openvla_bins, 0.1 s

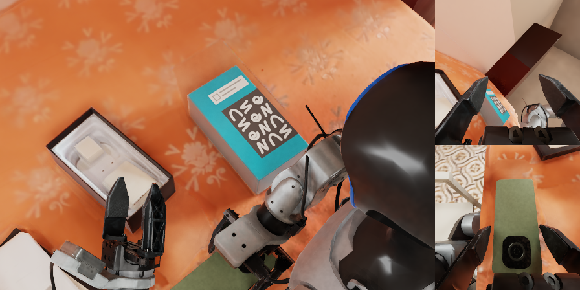R 22 182 775, -49 73 48, -64 -67 37, 80. L -95 52 630, 9 -100 2, 62 4 -79, 81. Camera 786, 0 -45 -89

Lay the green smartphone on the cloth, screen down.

128 128 128 128 128 128 255 128 128 128 128 128 128 255
